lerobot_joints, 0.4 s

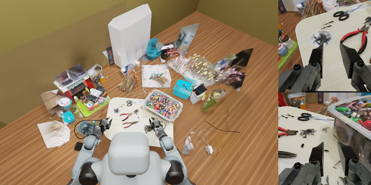R joints -85 64 23 124 16 -28 -4, 466 -149 111, 86 32 -40, 38 -92 7, 23. L joints 86 -58 -34 -121 -19 28 14, 473 207 110, 83 -35 -43, -42 -90 -9, 26. Camera -122 -34 1370, 57 -1 -82, -2 -100 0
{"right_j1.pos": -84.6, "right_j2.pos": 63.6, "right_j3.pos": 23.3, "right_j4.pos": 123.9, "right_j5.pos": 15.5, "right_j6.pos": -28.4, "right_j7.pos": -3.9, "right_grip.pos": 22, "left_j1.pos": 86.4, "left_j2.pos": -58.1, "left_j3.pos": -33.9, "left_j4.pos": -121.1, "left_j5.pos": -19.1, "left_j6.pos": 28.0, "left_j7.pos": 13.8, "left_grip.pos": 26}

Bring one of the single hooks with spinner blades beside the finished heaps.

{"right_j1.pos": -69.1, "right_j2.pos": 59.4, "right_j3.pos": 14.1, "right_j4.pos": 117.7, "right_j5.pos": 17.5, "right_j6.pos": -37.0, "right_j7.pos": -7.3, "right_grip.pos": 21, "left_j1.pos": 73.9, "left_j2.pos": -48.4, "left_j3.pos": -27.6, "left_j4.pos": -113.7, "left_j5.pos": -21.7, "left_j6.pos": 32.2, "left_j7.pos": 21.2, "left_grip.pos": 24}
